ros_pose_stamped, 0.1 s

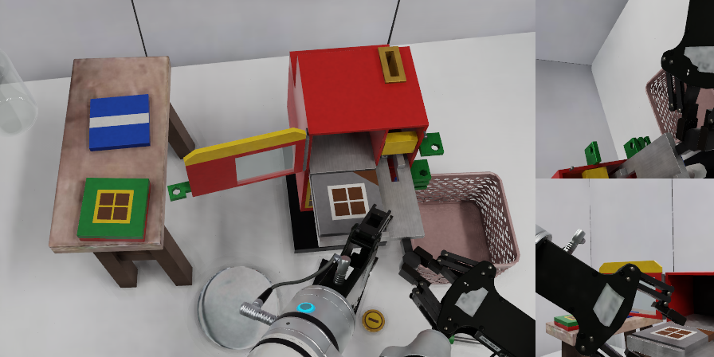R 311 -99 219, 73 68 -3, 68 -73 0, 18. L 333 -51 243, 64 -52 -56, -50 27 -82, 47. Camera 109 81 834, 46 -6 -88, -12 -99 0
right_pose: {position: {x: 0.3106, y: -0.0987, z: 0.2186}, orientation: {x: -0.669, y: -0.262, z: -0.648, w: 0.253}}
right_gripper: {position: 0.0180}
left_pose: {position: {x: 0.3329, y: -0.0510, z: 0.2434}, orientation: {x: -0.424, y: 0.776, z: -0.432, w: 0.178}}
left_gripper: {position: 0.0471}

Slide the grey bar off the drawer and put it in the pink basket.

right_pose: {position: {x: 0.3108, y: -0.0988, z: 0.2186}, orientation: {x: -0.669, y: -0.262, z: -0.648, w: 0.253}}
right_gripper: {position: 0.0000}
left_pose: {position: {x: 0.3314, y: -0.0522, z: 0.2369}, orientation: {x: -0.397, y: 0.795, z: -0.417, w: 0.191}}
left_gripper: {position: 0.0482}
